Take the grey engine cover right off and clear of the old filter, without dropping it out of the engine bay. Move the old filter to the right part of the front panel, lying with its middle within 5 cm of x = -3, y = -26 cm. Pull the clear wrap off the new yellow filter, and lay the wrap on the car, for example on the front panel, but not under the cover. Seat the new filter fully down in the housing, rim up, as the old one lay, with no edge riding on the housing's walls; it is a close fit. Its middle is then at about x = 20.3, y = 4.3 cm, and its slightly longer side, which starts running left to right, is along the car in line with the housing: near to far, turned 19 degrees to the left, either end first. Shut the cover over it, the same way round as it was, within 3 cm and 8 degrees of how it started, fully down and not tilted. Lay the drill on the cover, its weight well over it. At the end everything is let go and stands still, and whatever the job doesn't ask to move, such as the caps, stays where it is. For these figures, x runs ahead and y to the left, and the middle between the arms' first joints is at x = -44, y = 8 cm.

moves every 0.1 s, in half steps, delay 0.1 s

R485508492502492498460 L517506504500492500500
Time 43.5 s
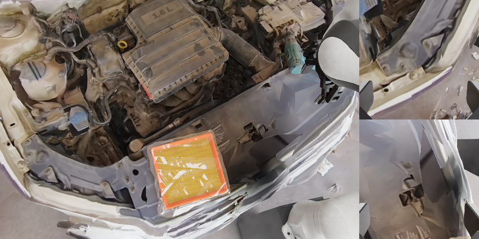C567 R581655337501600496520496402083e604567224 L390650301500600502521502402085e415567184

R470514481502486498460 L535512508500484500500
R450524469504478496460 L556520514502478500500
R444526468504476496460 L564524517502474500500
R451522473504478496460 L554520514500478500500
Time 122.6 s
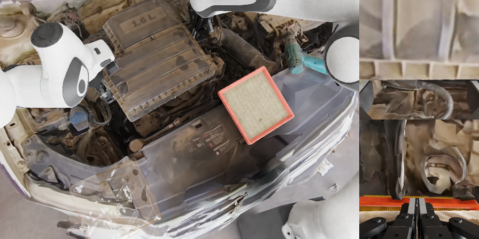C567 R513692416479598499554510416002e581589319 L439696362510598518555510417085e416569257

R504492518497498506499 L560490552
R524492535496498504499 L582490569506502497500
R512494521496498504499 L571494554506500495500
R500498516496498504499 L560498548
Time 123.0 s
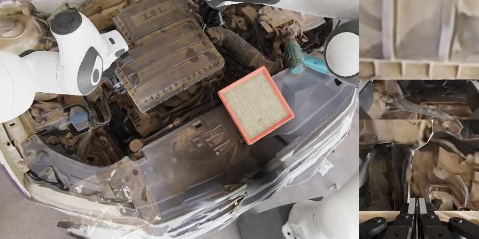C567 R521692424479598499554511416002e583593323 L447696370510598519555510417085e419573264

R500502522496496504499 L558498554
R522506538496498504499 L579500574
R508504521495498507499 L567500555
R481516510497498506499 L539516544
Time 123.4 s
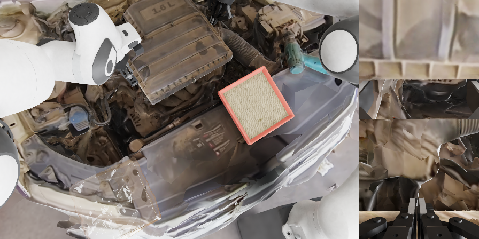C567 R529694432479598499554511417002e584599327 L455699378510598518555510417085e422579270

R463528508496498504499 L523526542
R469534514496498504499 L528528547
R475532507494498505499 L533524541506502495500
R467516496495498507499 L525512529506502495500
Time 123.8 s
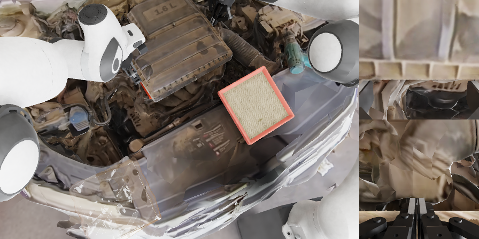C567 R528702437479598499554511417002e583605330 L454706383510598518555510417085e424584276

R463514492496498504499 L521512526506500495500
R465516494496498504499 L523514526506500495500
R469508489496498504499 L531504521506500495500
R468502487497498506499 L528498519506500495500
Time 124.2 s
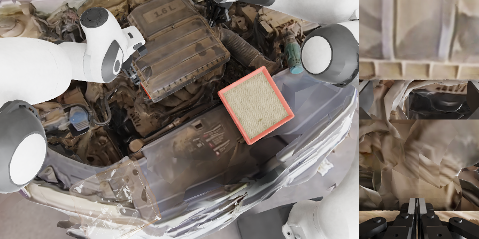C567 R527705438479598499554511417002e582609332 L453710384510598518555510417085e424586278

R468500486496498504499 L526498519506502495500
R466506486496498504499 L524504519506502495500
R466504486496498504499 L526500519506502495500
R468500487497500506499 L528496517506500495500
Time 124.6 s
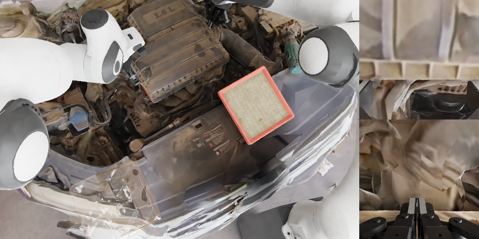C567 R527707438479598499555511417002e581610332 L452712385509598518555510417085e424587279

R468498486497500506499 L528496517506500495500
R468500486495498507499 L528500517506500495500
R466502486495498507499 L526502517506500495500
R466500486497498506499 L526502517506500495500
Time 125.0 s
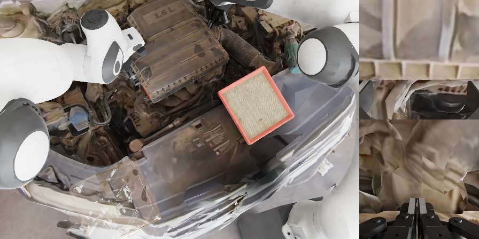C567 R527708439479598498555510417002e581611333 L452712385510598518555510417085e424588279

R466500486497498506499 L526502517506500495500
R468500486497498506499 L526500517506500495500
R468500484497500506499 L528500517506500495500
R468500484497500506499 L528500517506500495500
R468500484497498506499 L528500517506500495500
R468500484497498506499 L528500517506500495500
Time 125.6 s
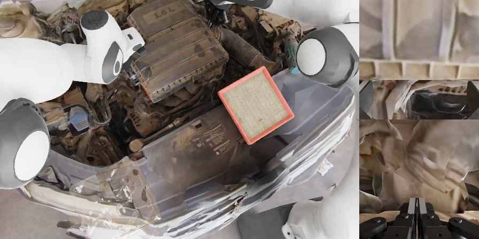C567 R526708439479598499555510417002e581611333 L452712385510598518555510417085e424588279

R468500484497498506499 L528500517506500495500
R481500494497500506540 L513502507506500495500
R494500505497500506540 L500502496506500495500
R501496508496498504540 L495500491506502495500
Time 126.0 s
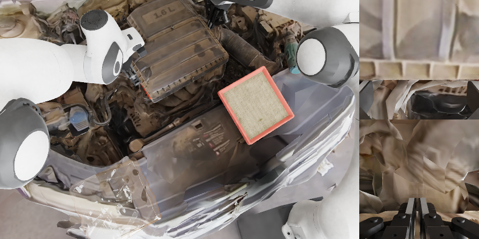C567 R526708439478597498555510417018e581612333 L452712385511597520555511417085e423587278

R508492513498498502540 L490496485
R509472507498500502540 L495476491
R506458503500500502540 L502460496
R508432497500500500540 L501432492
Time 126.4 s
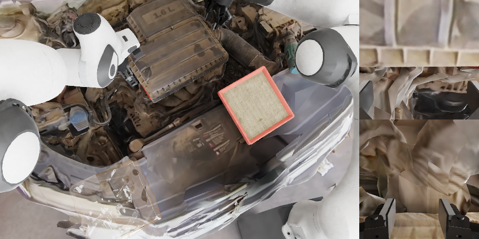C567 R528703441477597497555511417049e582612333 L450708384511597521555511417085e421583275

R513416494498502500536 L496416484
R537432486498510498527 L492434479
R556458478498516498518 L494466479
R561480471498516498509 L496490482
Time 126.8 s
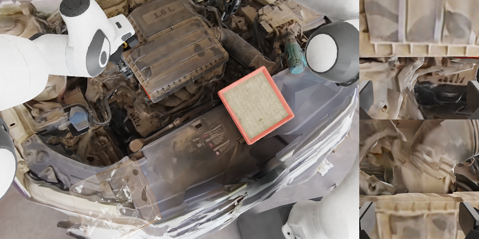C567 R534690439479598498549509413085e585603329 L448694380512597520555511417085e420577268

R559484471498516498500 L497490488
R561486471500518496500 L497484488
R567492470500518496500 L497492488
R544498477500512498500 L501498492
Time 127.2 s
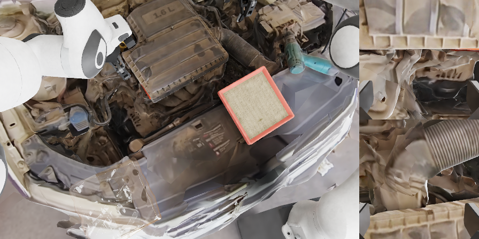C567 R549687434482598500537506407085e590592323 L447692378512597521555511417085e419574265

R544494479498512498500 L501494492
R550494476500516496500 L499492488
R569490470500518496500 L496492484
R548492476500512498500 L497494490
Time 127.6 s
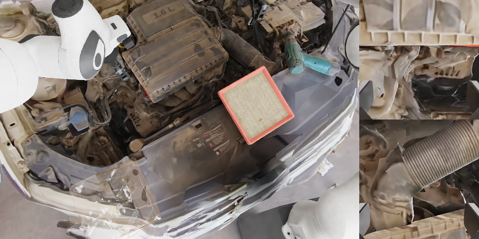C567 R560685429485599501527505404085e592586318 L446690376511597521555511417085e418573264

R542494477498512498500 L499496490
R548496476498516498500 L499494488
R569492470500518496500 L496492482
R548490478500512498500 L499494488
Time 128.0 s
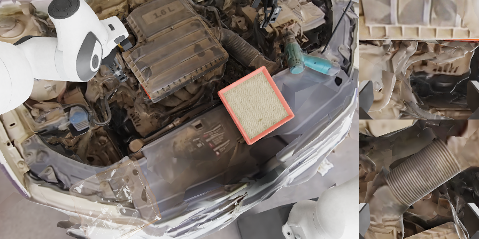C567 R571684425488599501517503401085e595581314 L445688374511597521555511417085e418572261

R540494477500512498500 L499496488
R548496476500516496500 L499496488
R573492468500520496500 L496490484
R548492476500512498500 L497492488
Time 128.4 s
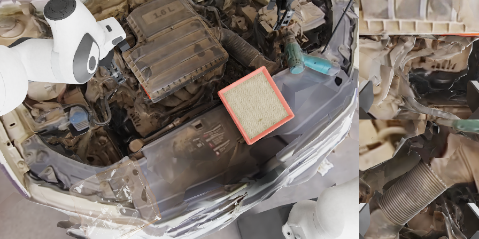C567 R581682421490600501506502400085e596577310 L444687372511597521555511417085e417570259

R540494479498512498500 L499496488
R546496477498516496500 L499496488
R571492470497518494500 L496492484
R550492476500512496500 L497494488
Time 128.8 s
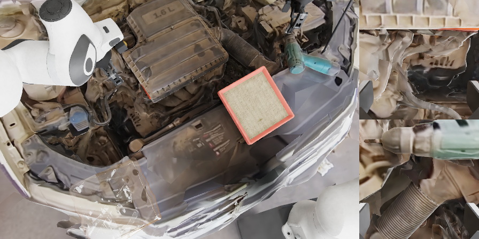C567 R593681416493600501494501400085e598574305 L443685370511597521555511417085e416569257

R542494479500512498500 L499496488
R550496476500516496500 L498496486
R569492470499516494500 L498492484
R548492476500512496500 L499492488
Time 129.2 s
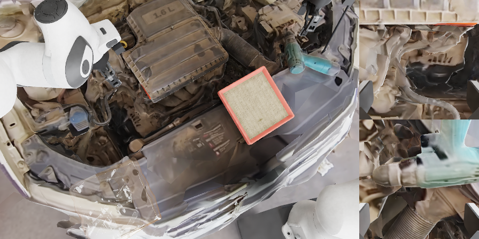C567 R604679411497600501484500401085e600571301 L442684367511597521555511417085e416568254

R528496483500510498500 L499496492
R528498485500510498500 L499498492
R536496484500508498500 L499498490
R528496485500506498500 L501496492
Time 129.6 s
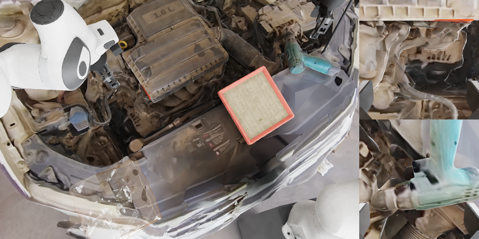C567 R610678409498600501477500403085e601570299 L441683366511597521555511417085e415567252

R517498490500504498500 L502498496
R515500490498504498500 L502498496
R515498492500504500500 L501500494
R515498490500504500500 L501500494
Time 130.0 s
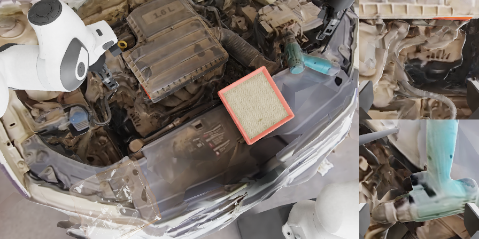C567 R614678408499600500474500403085e601569297 L441683365511597521555511417085e415566252

R513496490500504500500 L502500496
R511498491500504500500 L502498498
R507500495
R504500496 L504500498
